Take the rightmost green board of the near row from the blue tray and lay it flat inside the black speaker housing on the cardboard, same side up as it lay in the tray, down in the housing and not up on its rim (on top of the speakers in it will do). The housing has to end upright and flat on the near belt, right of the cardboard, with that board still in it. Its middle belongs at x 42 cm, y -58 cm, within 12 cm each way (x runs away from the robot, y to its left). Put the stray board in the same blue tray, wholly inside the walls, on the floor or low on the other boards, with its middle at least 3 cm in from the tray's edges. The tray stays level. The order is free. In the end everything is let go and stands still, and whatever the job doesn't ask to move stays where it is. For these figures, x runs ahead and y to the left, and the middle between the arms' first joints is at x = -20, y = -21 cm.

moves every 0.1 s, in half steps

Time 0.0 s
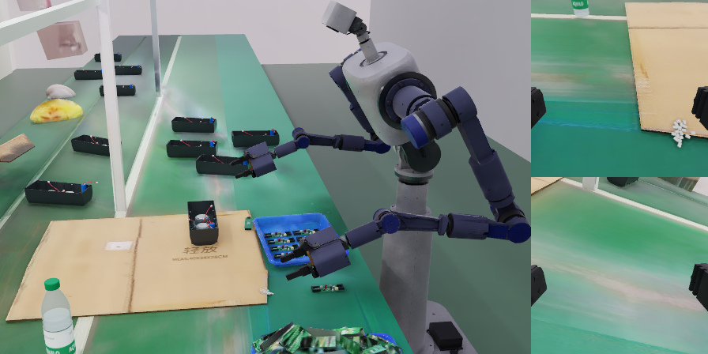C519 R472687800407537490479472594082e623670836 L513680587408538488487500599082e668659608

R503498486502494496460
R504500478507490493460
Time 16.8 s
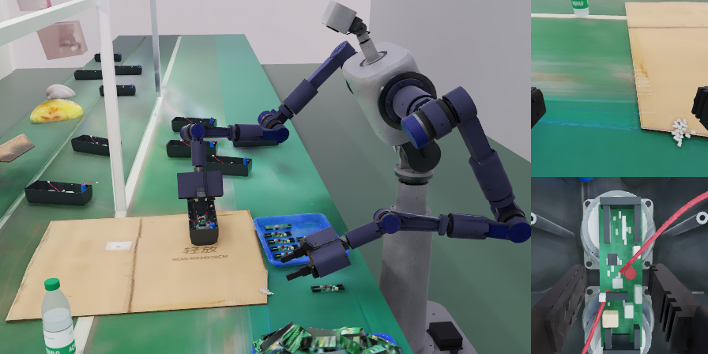C519 R450696704505594467401500485035e514642782 L514680587408538488487500599082e668659608

R500454516
R502434524
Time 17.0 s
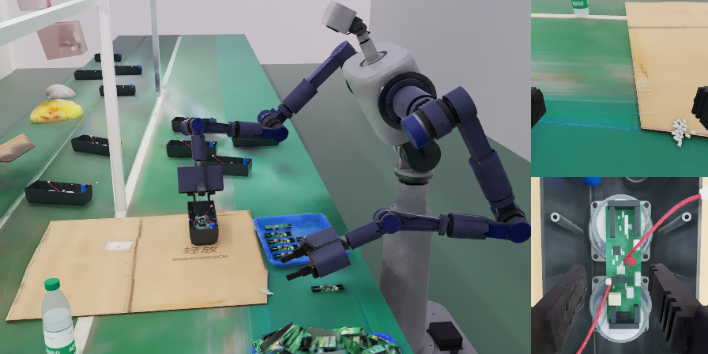C519 R451691706505594467401500484035e514642783 L514680587408538488487500599082e668659608

R530454525
R560480522
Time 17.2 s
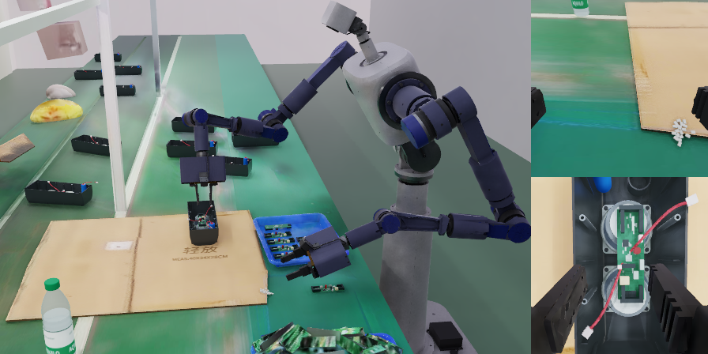C519 R454685709504594467401499485035e515644786 L514680587408538488487500599082e668659608

R553496517
R531500509
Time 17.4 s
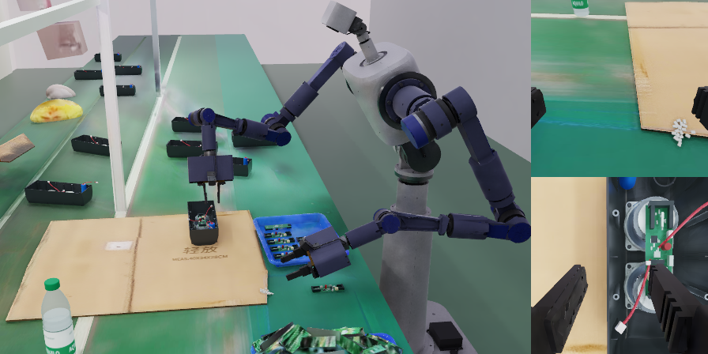C519 R459685710505594467401500485035e517648789 L514680587408538488487500599082e668659608

R514500503
R504502500
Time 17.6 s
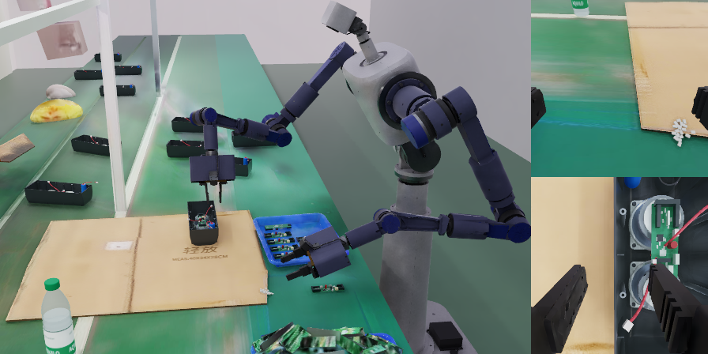C519 R460685711505594467401500485035e518649789 L514680587408538488487500599082e668659608

hold
hold
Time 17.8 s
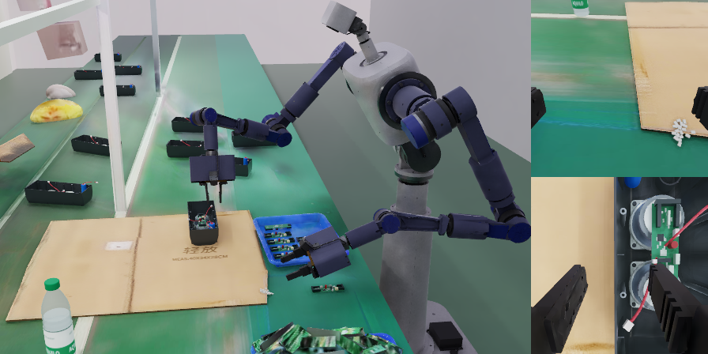C519 R460685711505594467401500485035e518649789 L514680587408538488487500599082e668659608

R502508498500500500492
R504518496500502500492
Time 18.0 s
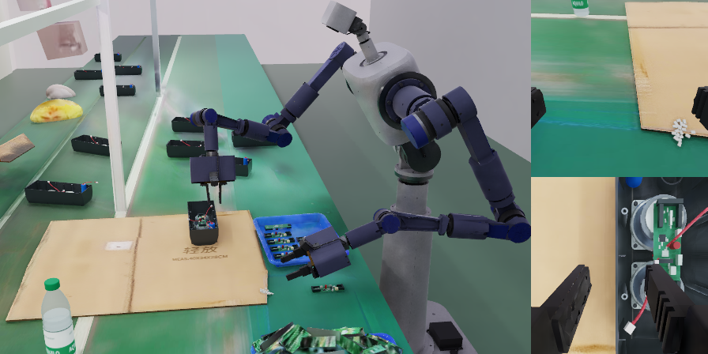C519 R461686710505594467401500485029e518649789 L514680587408538488487500599082e668659608

R505534490
R505548486
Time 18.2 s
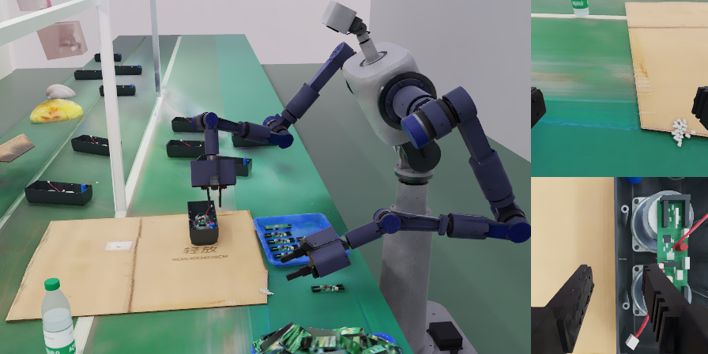C519 R461690709504594467401499486028e520650789 L514680587408538488487500599082e668659608

R505544486
R503538486
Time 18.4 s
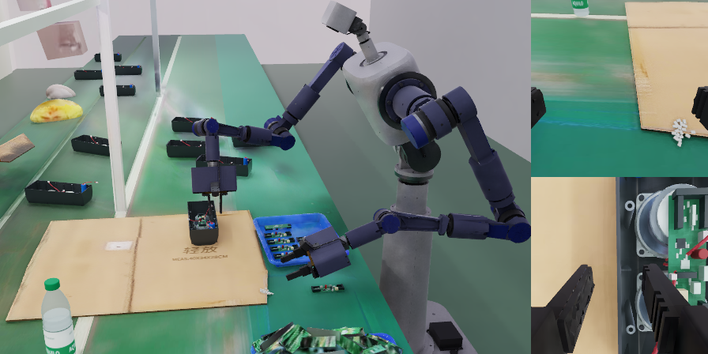C519 R461695708504594467401500486027e521652788 L514680587408538488487500599082e668659608

R503530488
R503522492
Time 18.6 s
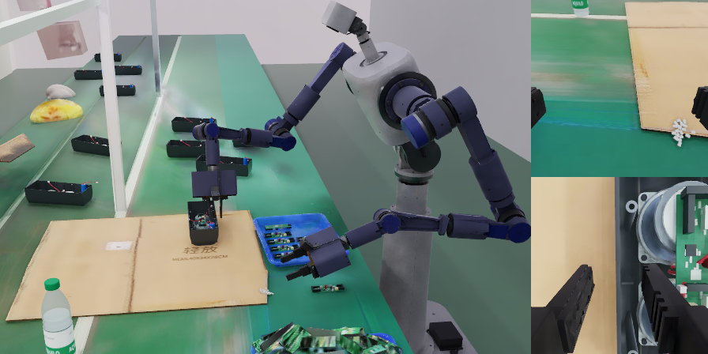C519 R462698707504594467401500486027e522652787 L514680587408538488487500599082e668659608

R500512496
hold
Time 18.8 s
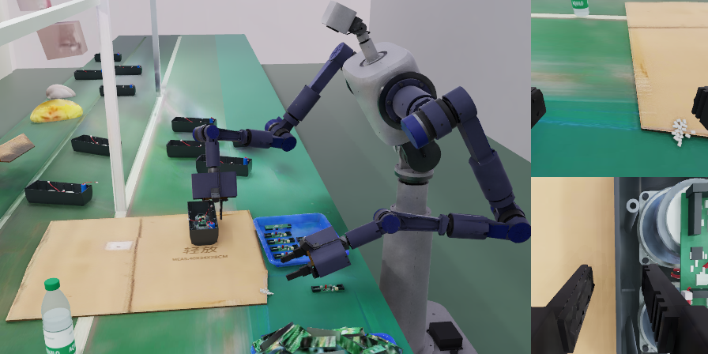C519 R462699707504594467401500486027e522652787 L514680587408538488487500599082e668659608

hold
hold
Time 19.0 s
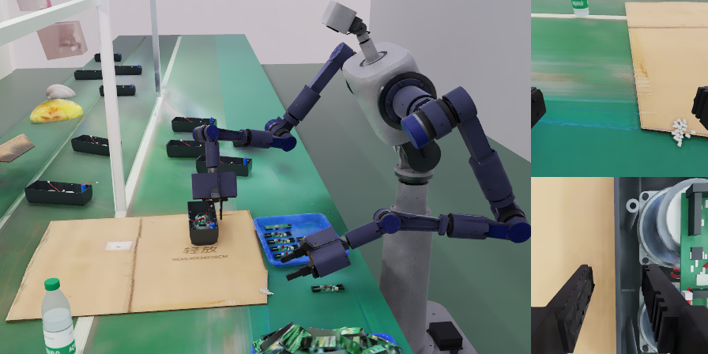C519 R462699707504594467401500486027e522652787 L514680587408538488487500599082e668659608

R500500500500500500472
R500500500500500500472
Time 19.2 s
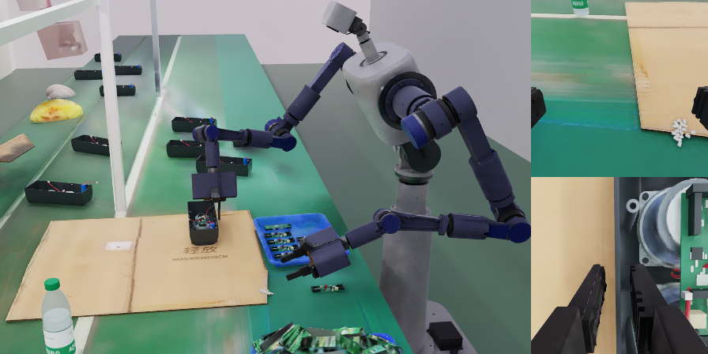C519 R462699707504594467401499486009e522652787 L514680587408538488487500599082e668659608

R500500500500500500486
hold
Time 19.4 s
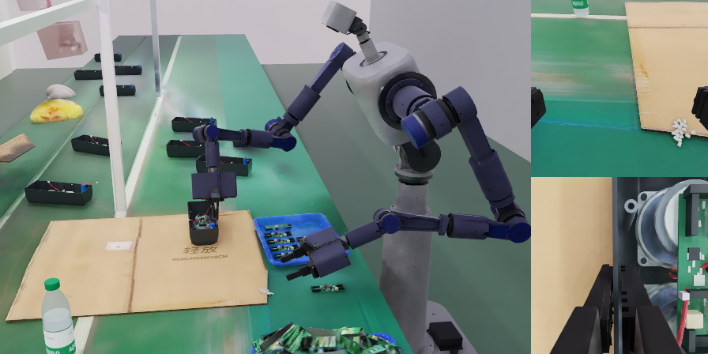C519 R461699706504594467401499486004e522652787 L514680587408538488487500599082e668659608

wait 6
R500486504
R499474508
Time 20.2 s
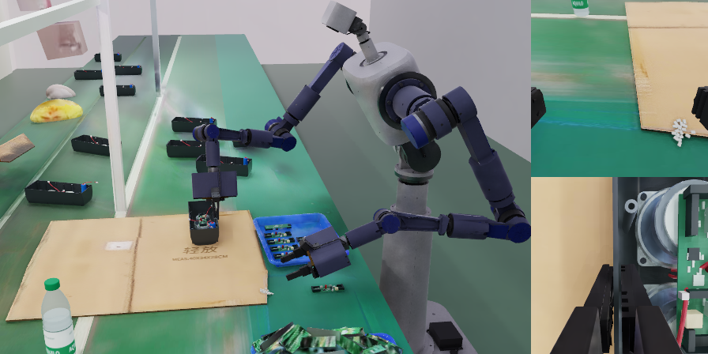C519 R462698707505594467401500486004e522652787 L514680587408538488487500599082e668659608

R492462537
R484452563
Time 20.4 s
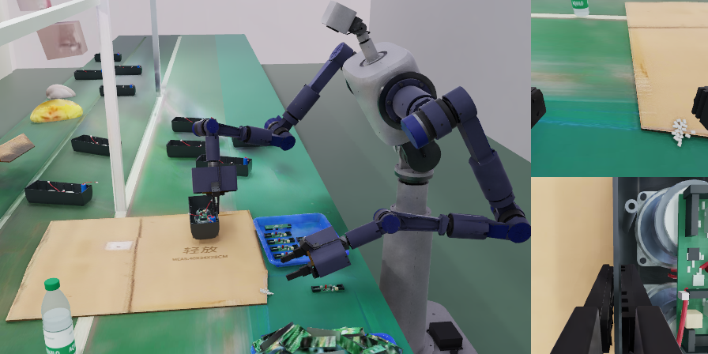C519 R461693712505594467401501486004e521652791 L514680587408538488487500599082e668659608

R477472590
R473494608
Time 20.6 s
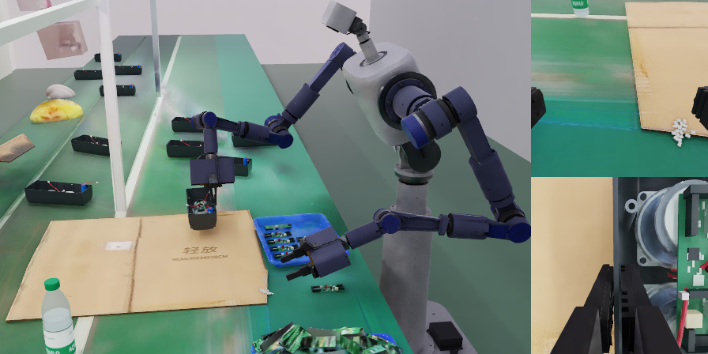C519 R459691719505594467401500485004e520652795 L514680587408538488487500599082e668659608

R472502616
R472500614
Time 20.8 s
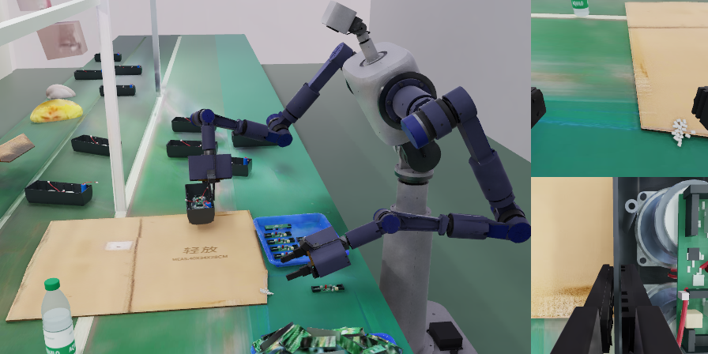C519 R456691735505594467401500485004e520653805 L514680587408538488487500599082e668659608

R472500614
R472500614
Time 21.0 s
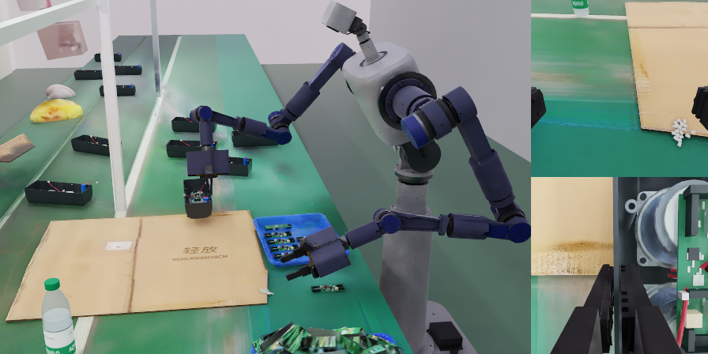C519 R453691747505594467401500485004e520652812 L514680587408538488487500599082e668659608

R472500614
R472500614
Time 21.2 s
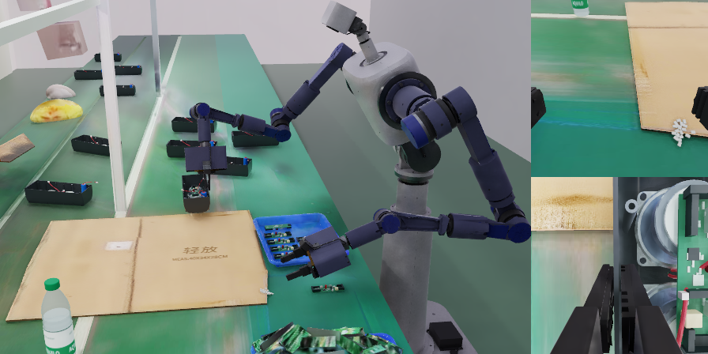C519 R450691759505594467401500485004e520651819 L514680587408538488487500599082e668659608

R473500612
R473500612
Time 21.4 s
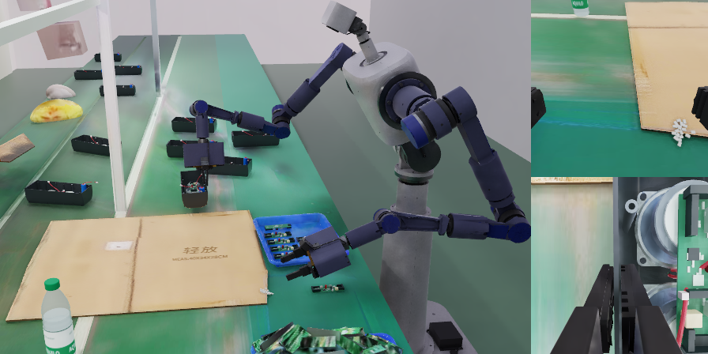C519 R447692771505594467401501485004e520650826 L514680587408538488487500599082e668659608

R479518584
R486534559
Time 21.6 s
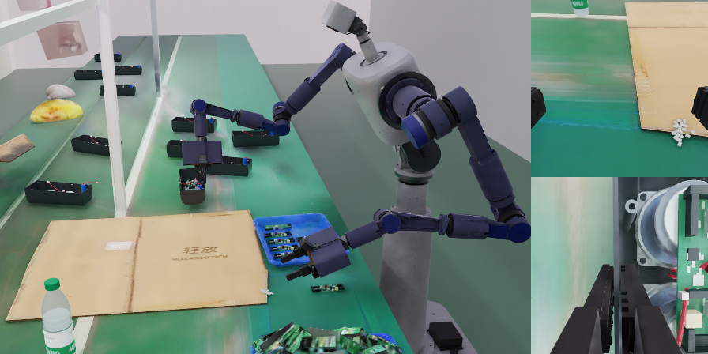C519 R445694780505594467401500486004e521649830 L514680587408538488487500599082e668659608

R493532531
R496528516
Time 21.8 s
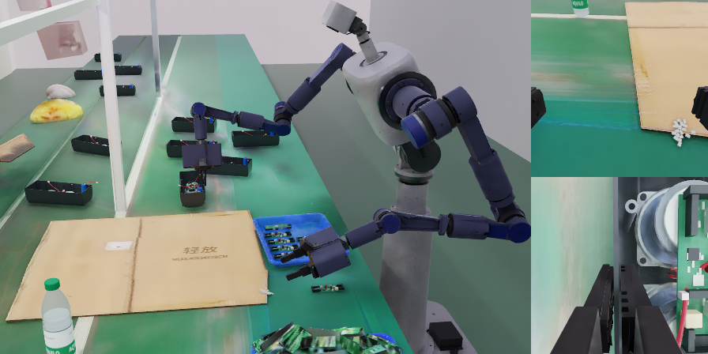C519 R444697783505594468401501486004e521649831 L514680587408538488487500599082e668659608

R500514504
hold
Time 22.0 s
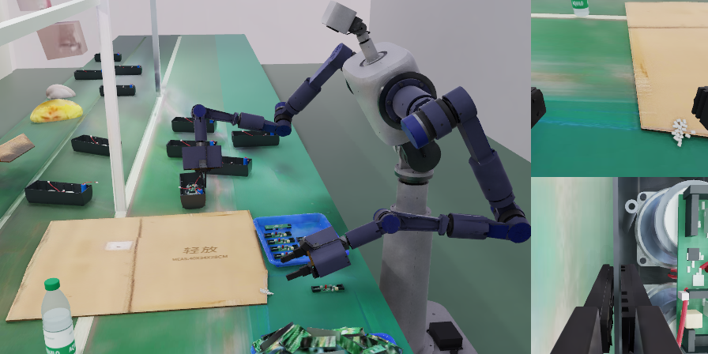C519 R444699783505594467401501486004e522650831 L514680587408538488487500599082e668659608

hold
hold
R498502500
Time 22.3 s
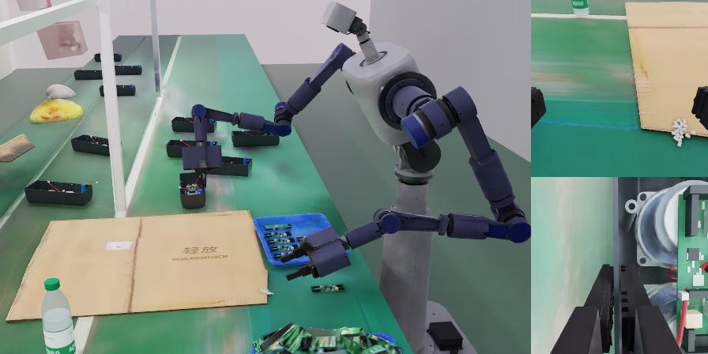C519 R444699783505594467401501486004e522650831 L514680587408538488487500599082e668659608

R498506500
R500504500
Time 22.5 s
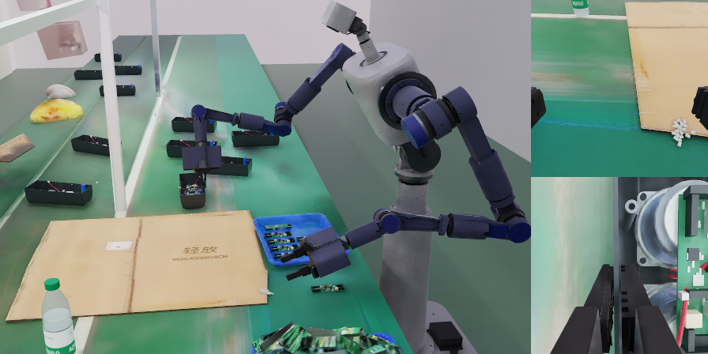C519 R444699783505594467401501486004e522650831 L514680587408538488487500599082e668659608

R500504500
R500500500
R500500500
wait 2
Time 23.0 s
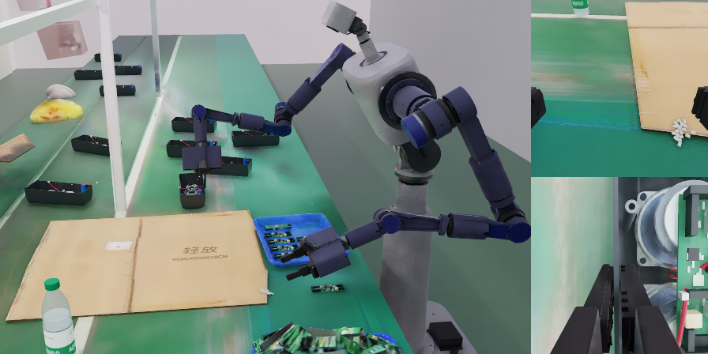C519 R444699783505594467401500486004e522650831 L514680587408538488487500599082e668659608

R500500500500500500519
R500500500500500500519
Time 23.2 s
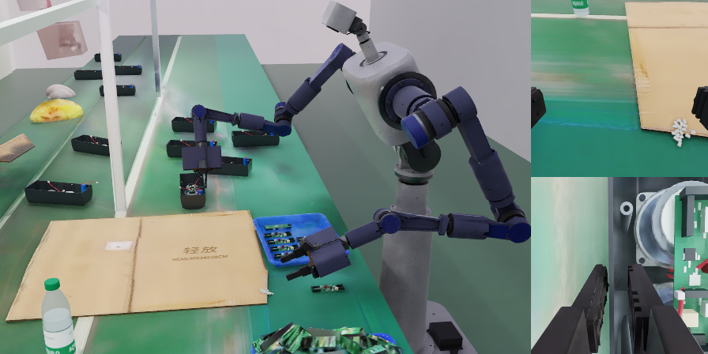C519 R444699783505594467401500486011e522650831 L514680587408538488487500599082e668659608

R500500500500500500510
hold
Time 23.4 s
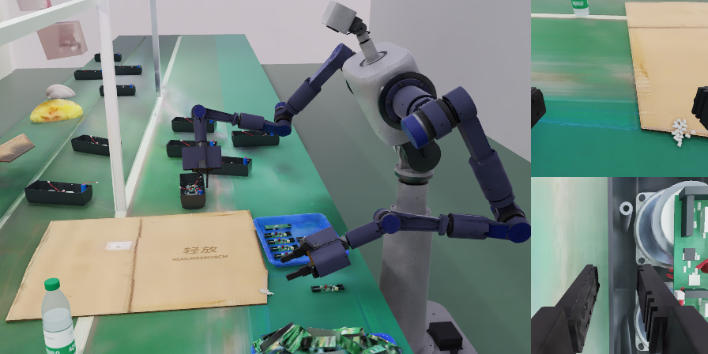C519 R444699783505594467401500486021e522650831 L514680587408538488487500599082e668659608

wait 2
R500490504
R499478508
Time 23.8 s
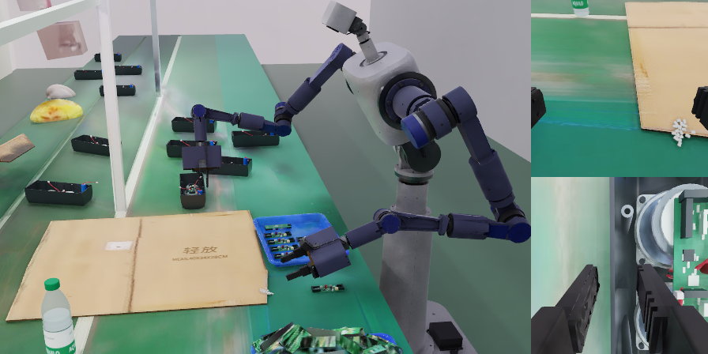C519 R444698783505594467401500485021e522649831 L514680587408538488487500599082e668659608

R498450518
R497426528
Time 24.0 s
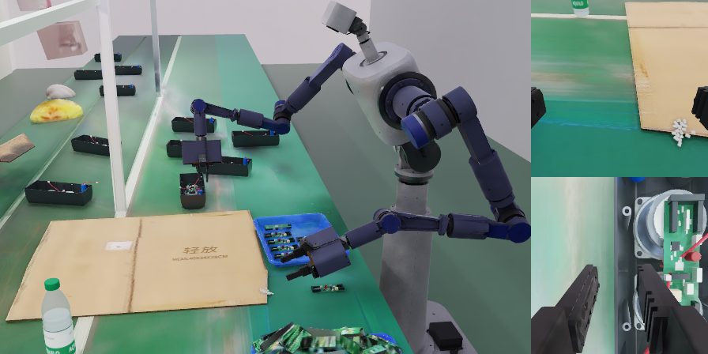C519 R444694785505594467401500485021e521648832 L514680587408538488487500599082e668659608

R513424529
R531430527
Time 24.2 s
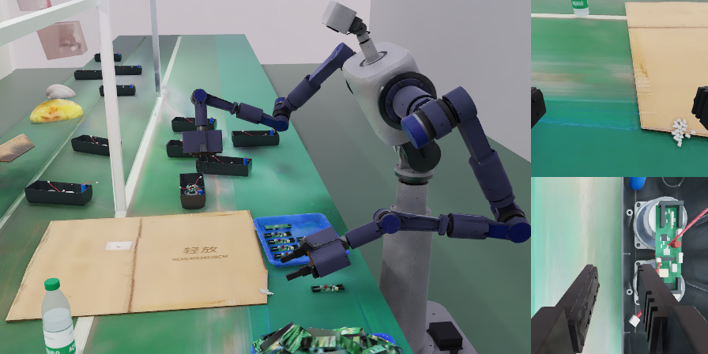C519 R446683788505594467401500485021e520646836 L514680587408538488487500599082e668659608

R526452521
R517472514
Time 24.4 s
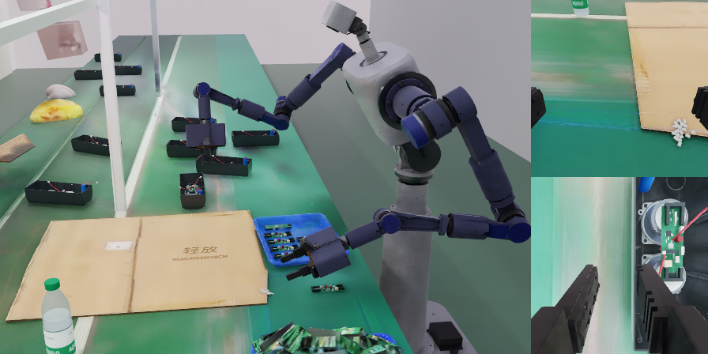C519 R448679790505594467401500485021e521645838 L514680587408538488487500599082e668659608

R507488507
hold
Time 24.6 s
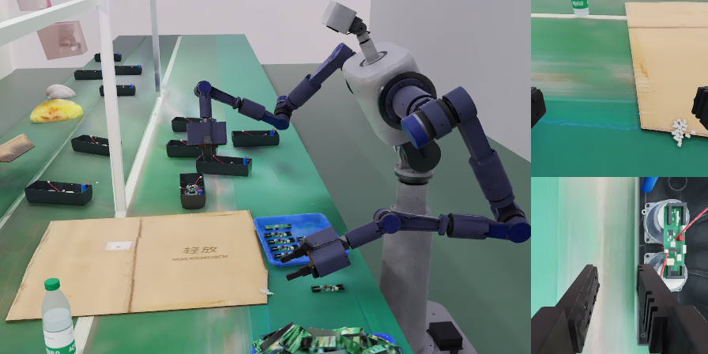C519 R449678791505594467401500485021e521645838 L514680587408538488487500599082e668659608

hold
hold
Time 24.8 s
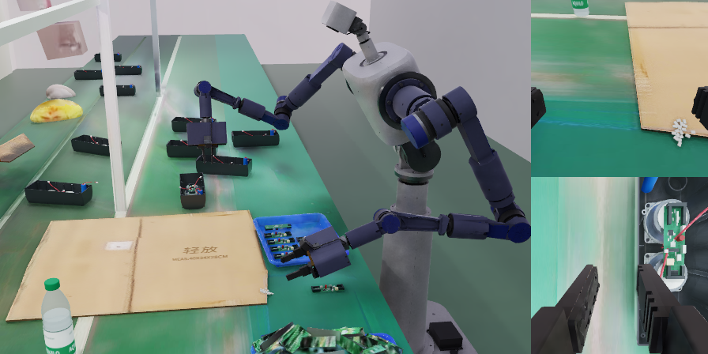C519 R449678791505594467401500485021e521645838 L514680587408538488487500599082e668659608

hold
hold
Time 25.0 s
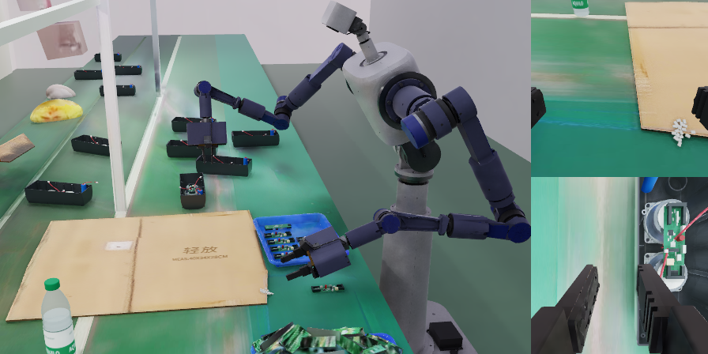C519 R449678791505594467401500485021e521645838 L514680587408538488487500599082e668659608

hold
hold
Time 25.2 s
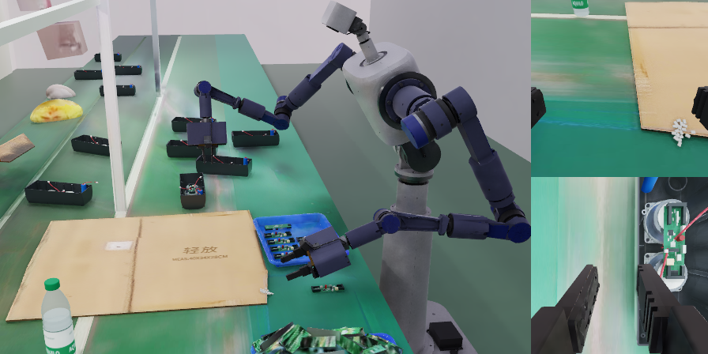C519 R449678791505594467401500485021e521645838 L514680587408538488487500599082e668659608

hold
hold
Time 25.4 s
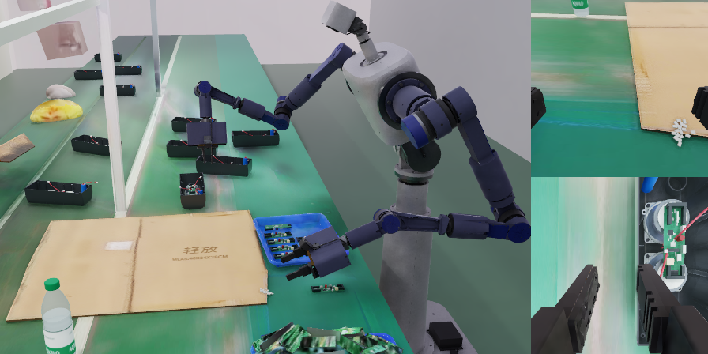C519 R449678791505594467401500485021e521645838 L514680587408538488487500599082e668659608

hold
hold
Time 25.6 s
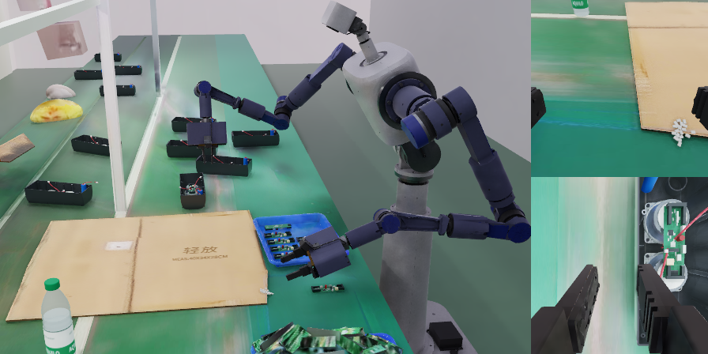C519 R449678791505594467401500485021e521645838 L514680587408538488487500599082e668659608

hold
hold
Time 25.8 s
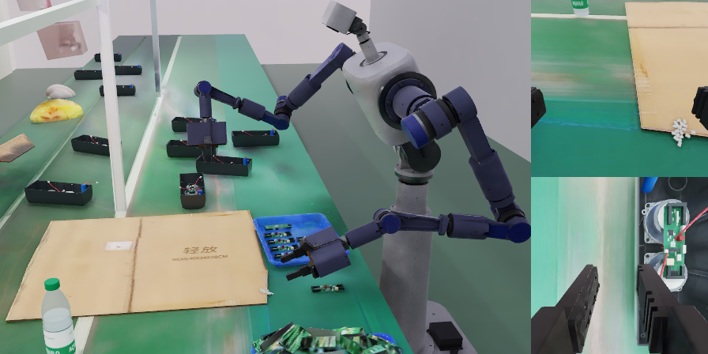C519 R449678791505594467401500485021e521645838 L514680587408538488487500599082e668659608

done
